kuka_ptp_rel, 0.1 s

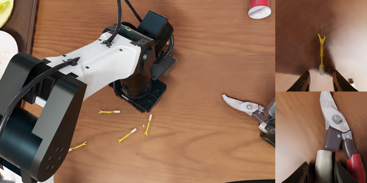R joints -4 85 16 4 -37 -51, 238 -172 14, 40 57 -72, 82 -57 0, 29. L joints -28 114 68 -46 0 6, 301 95 14, -1 1 -100, -55 -83 0, 25. Camera -8 -1 868, 36 11 -93, 6 -99 -10

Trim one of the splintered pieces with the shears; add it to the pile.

R: PTP_REL {A1 -0.01, A2 0.00, A3 0.00, A4 0.00, A5 0.00, A6 0.07}
R: GRIP(28.5)
L: PTP_REL {A1 0.15, A2 0.44, A3 0.66, A4 -0.26, A5 0.25, A6 0.00}
L: GRIP(24.2)
